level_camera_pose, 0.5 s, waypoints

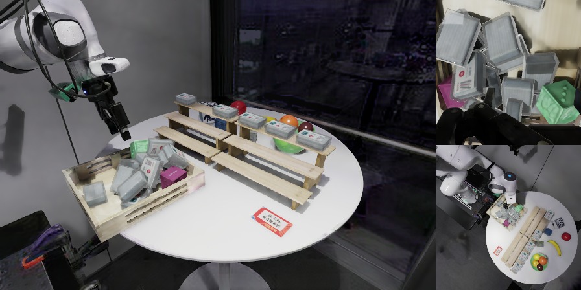R -276 311 611, 19 98 -3, -66 15 74, 83. Camera 453, -1 49 87, 100 1 0
R431578403519598497434515574083

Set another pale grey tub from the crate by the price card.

R454575380461589476459507591084
